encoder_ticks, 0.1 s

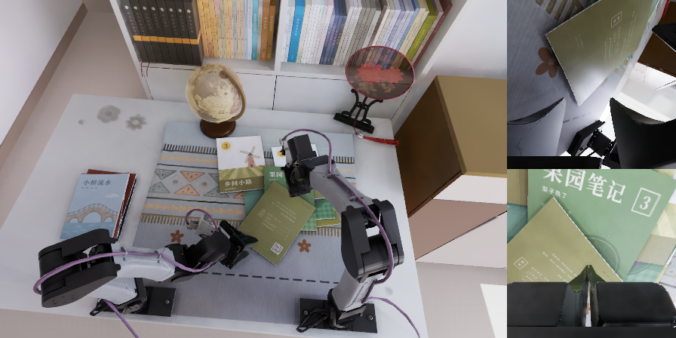R joints 20 102 69 -36 0 0, 345 -153 67, 34 13 -93, 34 -94 0, 0. L joints -63 81 18 24 -17 -103, 167 -19 51, 59 -54 -60, 45 -40 80, 57. Camera -100 -35 966, 50 2 -87, 7 -100 2
2273,3209,2836,1634,2047,2047,0,1326,2972,2257,2321,1858,872,57

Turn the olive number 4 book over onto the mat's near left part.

2274,3243,2820,1660,2050,2047,0,1343,3021,2255,2369,1877,890,58
